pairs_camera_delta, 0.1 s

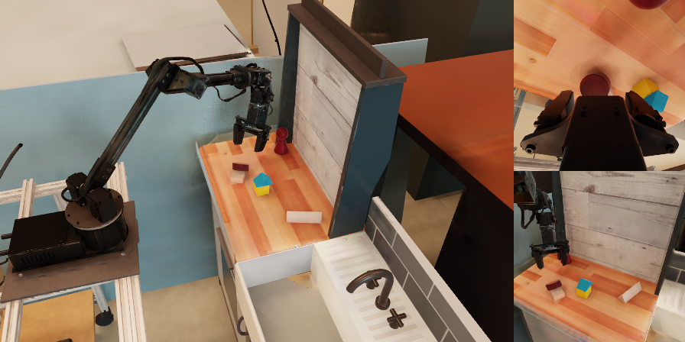R -20 -65 1050, -19 94 30, 81 32 -50, 55. Camera 701, 0 -76 -65

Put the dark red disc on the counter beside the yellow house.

position x=-7 y=+6 z=+12 rotation rx=-2.8 ry=-7.7 rz=-2.9 grip=+1
